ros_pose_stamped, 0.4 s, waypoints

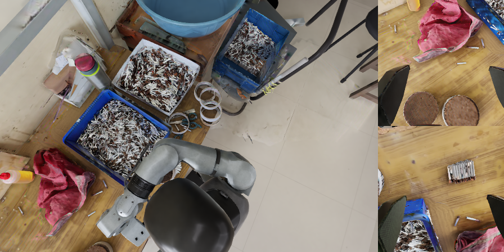R 167 145 112, 2 2 -100, 9 100 2, 80. L 215 364 205, 71 -34 -62, -40 -92 4, 82. Camera 92 -36 794, 16 -20 -97, -75 -66 1
right_pose: {position: {x: 0.1669, y: 0.1451, z: 0.1117}, orientation: {x: 0.043, y: 0.999, z: 0.008, w: 0.011}}
right_gripper: {position: 0.0800}
left_pose: {position: {x: 0.2146, y: 0.3641, z: 0.2049}, orientation: {x: 0.883, y: -0.173, z: 0.424, w: 0.108}}
left_gripper: {position: 0.0818}

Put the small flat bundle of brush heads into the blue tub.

right_pose: {position: {x: 0.1664, y: 0.1737, z: 0.0848}, orientation: {x: -0.089, y: 0.992, z: 0.003, w: 0.085}}
right_gripper: {position: 0.0710}
